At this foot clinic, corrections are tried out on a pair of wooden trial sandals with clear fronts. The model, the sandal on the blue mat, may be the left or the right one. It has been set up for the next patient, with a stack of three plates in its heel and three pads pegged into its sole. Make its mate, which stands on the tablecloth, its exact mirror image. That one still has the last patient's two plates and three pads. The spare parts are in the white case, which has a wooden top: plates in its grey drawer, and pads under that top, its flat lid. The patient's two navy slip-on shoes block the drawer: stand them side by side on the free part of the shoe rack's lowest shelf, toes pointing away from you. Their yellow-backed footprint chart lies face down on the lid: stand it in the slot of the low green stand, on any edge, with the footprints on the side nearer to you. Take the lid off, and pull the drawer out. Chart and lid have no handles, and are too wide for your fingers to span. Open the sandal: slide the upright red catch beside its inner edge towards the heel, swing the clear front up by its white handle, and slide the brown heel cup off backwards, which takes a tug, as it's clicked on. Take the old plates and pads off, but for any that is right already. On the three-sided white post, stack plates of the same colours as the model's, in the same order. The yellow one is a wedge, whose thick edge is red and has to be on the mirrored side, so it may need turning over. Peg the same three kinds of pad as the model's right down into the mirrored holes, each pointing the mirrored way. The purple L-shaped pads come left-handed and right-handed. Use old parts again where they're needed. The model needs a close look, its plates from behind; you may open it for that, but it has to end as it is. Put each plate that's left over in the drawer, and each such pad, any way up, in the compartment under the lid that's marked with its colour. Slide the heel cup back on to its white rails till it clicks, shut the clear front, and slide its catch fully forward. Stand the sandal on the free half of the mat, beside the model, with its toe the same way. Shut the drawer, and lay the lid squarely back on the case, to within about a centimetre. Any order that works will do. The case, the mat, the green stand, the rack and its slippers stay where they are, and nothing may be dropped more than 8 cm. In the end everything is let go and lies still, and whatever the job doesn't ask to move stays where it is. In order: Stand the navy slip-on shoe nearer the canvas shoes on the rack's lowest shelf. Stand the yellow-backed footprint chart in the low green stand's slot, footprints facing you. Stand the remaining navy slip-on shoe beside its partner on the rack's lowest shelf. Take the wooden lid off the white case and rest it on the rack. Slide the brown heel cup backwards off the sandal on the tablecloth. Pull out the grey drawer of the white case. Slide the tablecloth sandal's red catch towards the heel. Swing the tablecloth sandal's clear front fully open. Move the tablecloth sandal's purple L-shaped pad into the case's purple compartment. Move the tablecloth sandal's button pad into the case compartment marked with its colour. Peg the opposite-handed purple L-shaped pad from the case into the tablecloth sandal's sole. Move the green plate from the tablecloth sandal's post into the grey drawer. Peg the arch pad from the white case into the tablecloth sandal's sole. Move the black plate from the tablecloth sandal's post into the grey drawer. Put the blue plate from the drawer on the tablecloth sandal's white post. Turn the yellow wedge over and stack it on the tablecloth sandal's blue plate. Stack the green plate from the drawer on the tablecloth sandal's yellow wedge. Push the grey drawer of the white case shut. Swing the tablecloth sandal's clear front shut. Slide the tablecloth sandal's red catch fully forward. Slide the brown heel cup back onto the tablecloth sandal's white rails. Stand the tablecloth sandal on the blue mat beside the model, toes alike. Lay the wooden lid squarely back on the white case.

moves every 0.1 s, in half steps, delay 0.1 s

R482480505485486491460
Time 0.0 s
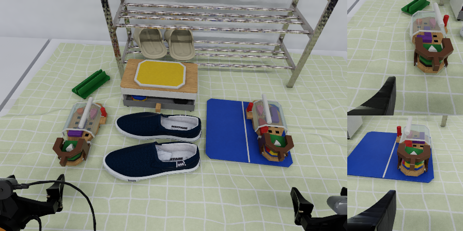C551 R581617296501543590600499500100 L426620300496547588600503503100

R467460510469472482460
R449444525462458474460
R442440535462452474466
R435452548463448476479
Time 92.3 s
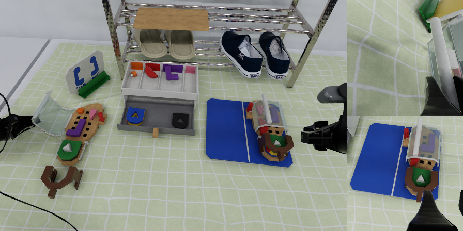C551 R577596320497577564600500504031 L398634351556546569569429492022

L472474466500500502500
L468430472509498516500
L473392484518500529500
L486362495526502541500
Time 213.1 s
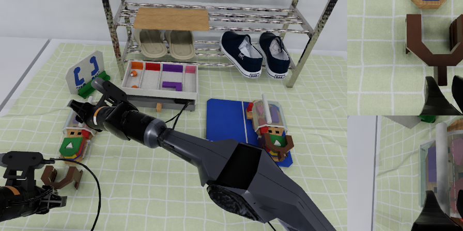C551 R439628352435559547566575498026 L429633296502592539600500495023

R492504506 L500512508
R498496502 L502502504
hold
hold
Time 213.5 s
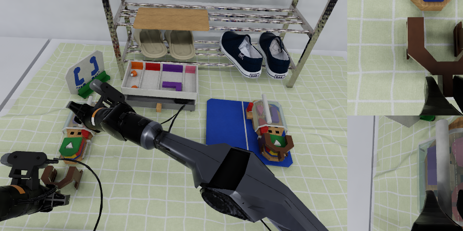C551 R437630353435559547566575498026 L429635298502592540600500495023

hold
hold
hold
hold
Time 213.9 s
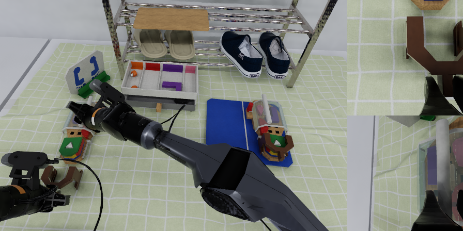C551 R437630353435559547566575498026 L429636297502592539600500495023

R500498502500502500473 L500500500500500500477
R500498502500502500473 L500500500500500500477
R500500500500502500487 L500500500500500500490
R500502500500500500487 L500500500500500500491
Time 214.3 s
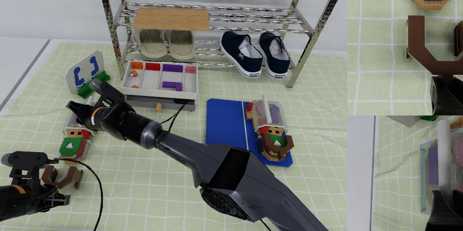C551 R437630353435559547566575497013 L429636297502592539600500495010

R500500502500500500487 L500500500500500500491
hold
L499494512
L497486522
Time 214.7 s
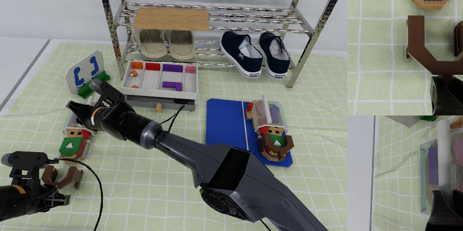C551 R437630353435559547566575497013 L429636298502592539600500495010

L496486536500498498491
L495488546
L496490536
L495492524
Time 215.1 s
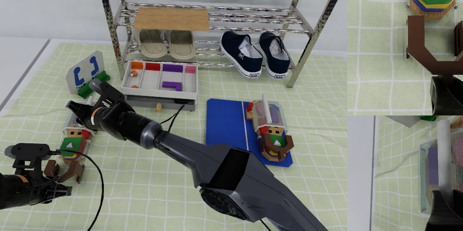C551 R437630353435560547566575497013 L430635302503593537600499496010

L495494512
L496494508
L496492508
L496492508
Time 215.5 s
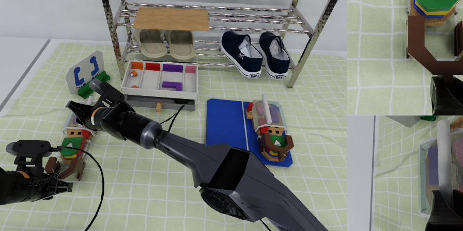C551 R437630353435560547566575497013 L429635303503593538600498496010

L496494506
L496496504
hold
hold
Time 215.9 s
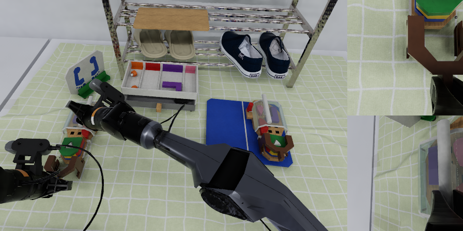C551 R437630353435560547566575497013 L429634304503592539600499496010

hold
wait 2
L500500500502502500491
L501500510
L501502518
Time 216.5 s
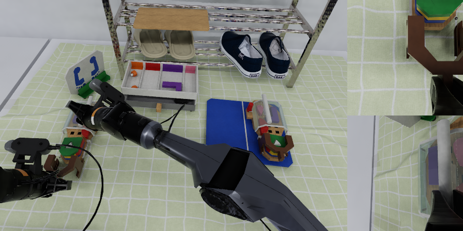C551 R437630353435560547566575497013 L429634305503592539600499495010

L501502524
L502500526
L504500534
L504500540
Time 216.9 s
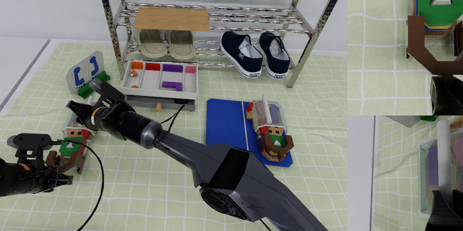C551 R437630354435559547566575497013 L429634308503592539600499495010

L505500544
L505500544
L504500538
L504502530
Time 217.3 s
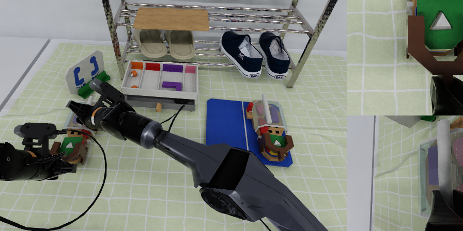C551 R437630354435559547566575497013 L429634315503592539600499495010

L504504526
L503504524
L503502522
L503502520
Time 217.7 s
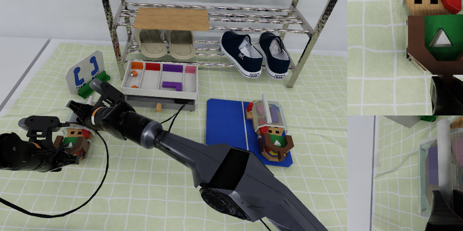C551 R437630354435559547566575497013 L429634320503592539600499495010

R498500494 L503504516
R498502492 L501504510
R498502492 L500504506
R495502490 L500504506
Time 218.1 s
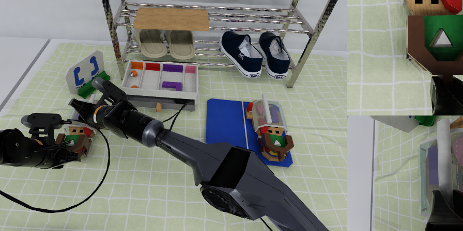C551 R438630355435559548566575496013 L430634321503592539600499494010

R495502490 L500504506
R495502490 L498504506
R496502492 L498504506
R498502492 L500502506
R498502492 L500502506
R498502492 L500504506
R498502492 L498504506
R496500492 L498504506
R498502492 L500504506
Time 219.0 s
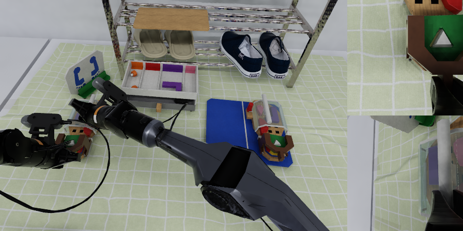C551 R438630355435559548565576496013 L430634321503592539600499494010

R498502492 L500504506
R496502492 L500504506
R496500494500498498514 L498502506502498500515
R498502494500498498513 L498502506502498498515
R498500494500500498510 L500504506500498500511
R504500508496506502500
R513500519496508502500
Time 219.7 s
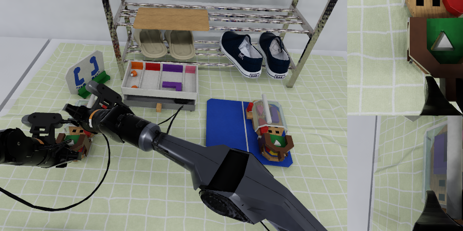C551 R436630351434559546567574501025 L429635322503592539600498495023

R513500519496506502500
R526486504498504502500 L501472488500500498500
R540474492 L501444478
R560466493500502496500 L502428492493500490500
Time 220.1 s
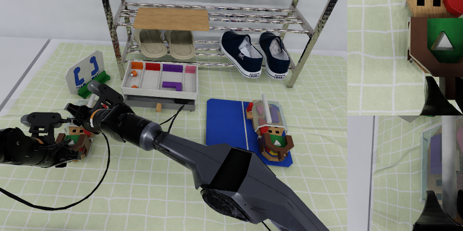C551 R438630351436561546568573498025 L430632322504592539600498496023

R568454500506500492500 L503428510489500483500
R599442508509496481500 L508446542482500473500
R625436513513494475500 L518462565478502463500
R653430511514492469500 L523484579475508453500
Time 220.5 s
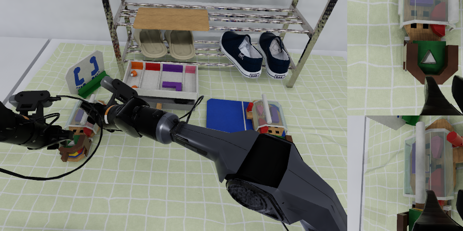C551 R451624350441566546574567499025 L429620328512592536599489497023

R669428506514492467500 L525496583475512445500
R674432498514492467500 L522506577479514443505
R676438492514492469500 L520508569483516445505
R675444482512492469500 L516504537490512463500
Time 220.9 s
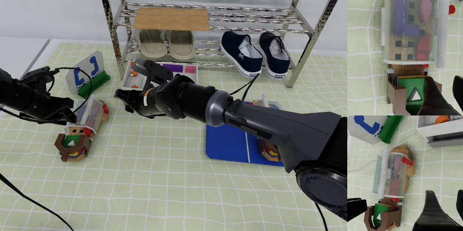C551 R479612351452573549585552506025 L431620344538589525592462497026

R677450476512492471500 L513498511495508478500
R676456468512492471500 L512496493497506488500
R674462462510492471500 L510496491498504492500
R674470452510494473500 L507496490498504494500
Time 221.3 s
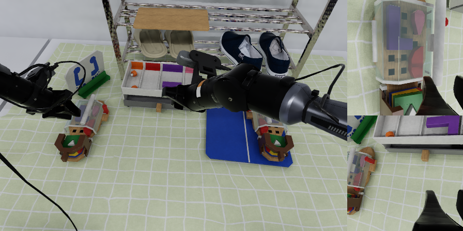C551 R510603347463577552593536513025 L431621349548585521588452495027

R673476446510496473500 L507496490498504494500
R673482438511500475500 L506498494
R672486432511502475500 L504498496
R672490426511508475500
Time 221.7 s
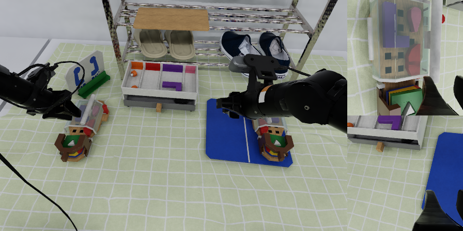C551 R540599338475579556597520515025 L432620348550584520586450494027

R672492422511512475500
R660496423511518475500
R650498427509520477500
R591500453505514486500
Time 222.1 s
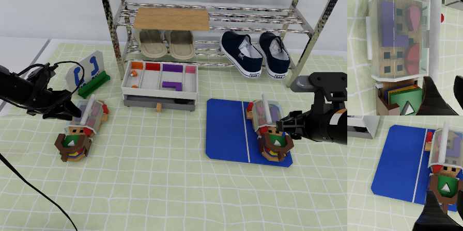C551 R569597325492578562600505507025 L432620348550584520586450494027

R541500478504506494500
R506500494
hold
hold
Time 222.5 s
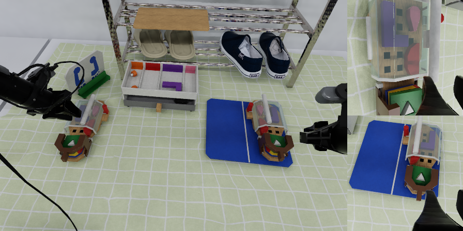C551 R577597320498578563600500503025 L432620348550584520586450494027

hold
hold
R500498502
R500496504
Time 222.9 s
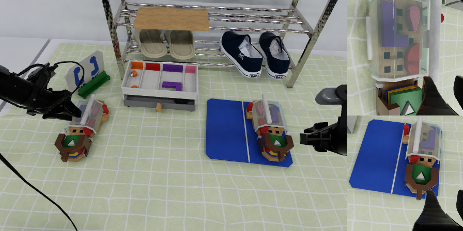C551 R577597320498578563600500503025 L432620348550584520586450494027

R500496504
R500496504
hold
hold
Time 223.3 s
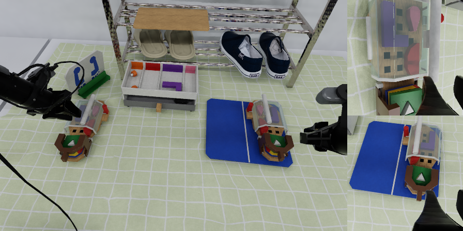C551 R577597320498577563600500503025 L432620348550584520586450494027

hold
L510520503502498500500
L520538507
L525546509
L525546513
L517530509
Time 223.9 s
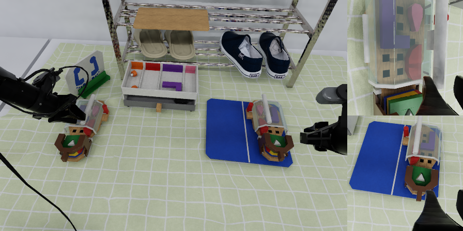C551 R577597320498577564600500503025 L434625348551584520586449495027

L510516505
L506508502
L504506500
L504506500
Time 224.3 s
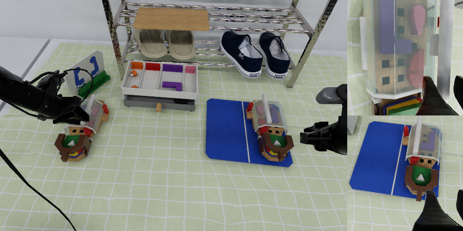C551 R577597320498577564600500503025 L435627349551584521586449495027

L504506498
L504506498
L502504500
hold
hold
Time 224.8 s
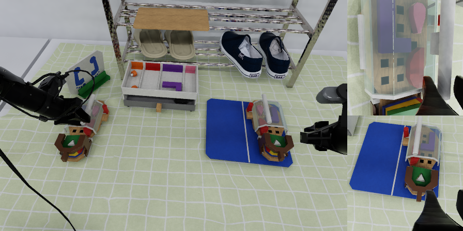C551 R577596320498577564600500503025 L436628349551584521586449494027

hold
hold
L500500500502498500473
L500500500502498500473
L500500500500500500486
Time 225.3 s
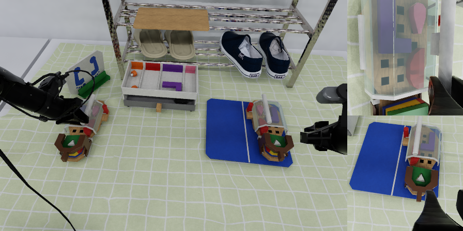C551 R577596320498577564600500503025 L436628349551584521586449495013

L500500500500500502488
L500500500500500502488
L500500500500500500488
L500478500
L502458498500498500490
L513430483500490500490
L522406471502484500490
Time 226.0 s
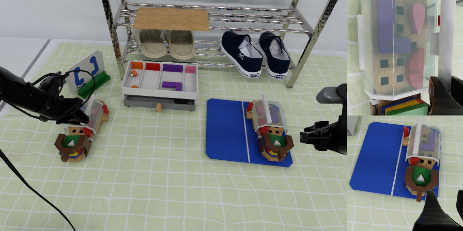C551 R577596320498577564600500503025 L436627348550584521587450496013

L551406449502490500490
L572418434502500498490
L592440425500510498490
L600456424500516498490
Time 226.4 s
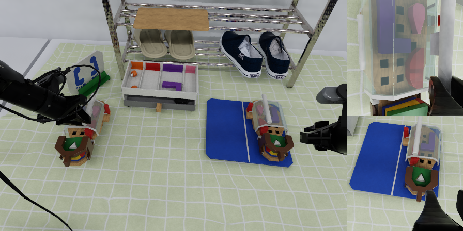C551 R577596320498577564600500503025 L444618339547586521587452501013

L609464446504514498490
L614466467506512498490
L620468491510506495490
L621466509514500495490
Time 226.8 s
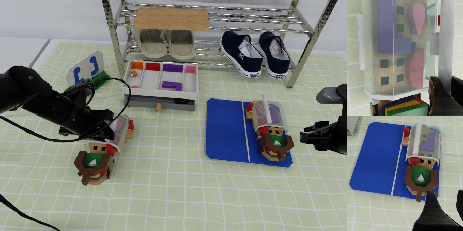C551 R577596320498577564600500503025 L463617328549587511587452494013

L621466521514498495490
L624466527512496495490
L626464531512498493490
L628462533514498493490
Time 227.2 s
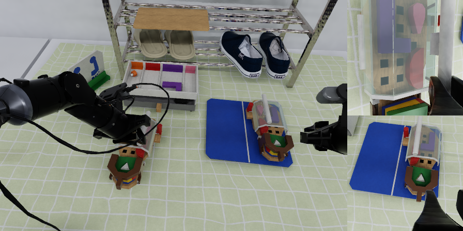C551 R577596320498577564600500503025 L482618326548587510588453492013

L630458533514500491490
L632456532514500491490
L632454532514502491490
L634452532513504489490
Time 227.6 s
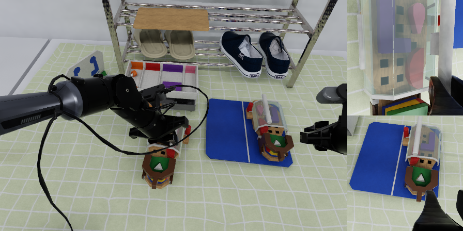C551 R577596320498577564600500503025 L503619327547588508588454489013

L634450536513506489490
L634446536513508489490
L625446543512506491490
L615444549510504491490
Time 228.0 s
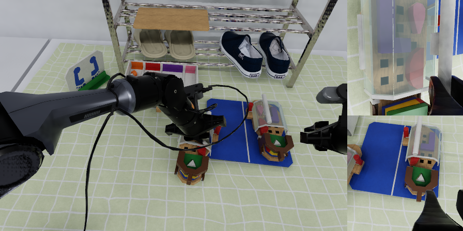C551 R577596320498577564600500503025 L524621330547588507587454484013

L594446567510498491490
L575446582512492491490
L557446591511488489490
L548444595513484487490
